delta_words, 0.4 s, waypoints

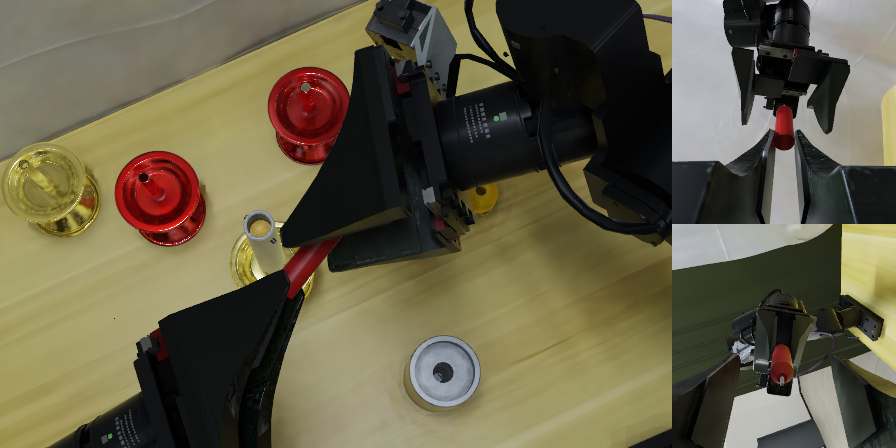R -8 622 142, -93 32 -17, 33 95 -1, 74. L -34 626 101, 84 -32 45, 42 90 -13, 16. Camera 958, 0 97 23, 100 0 0

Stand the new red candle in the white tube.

R up 3 away 1 tipaway 1 tipleft 1 open 1 L tipaway 0 close 16
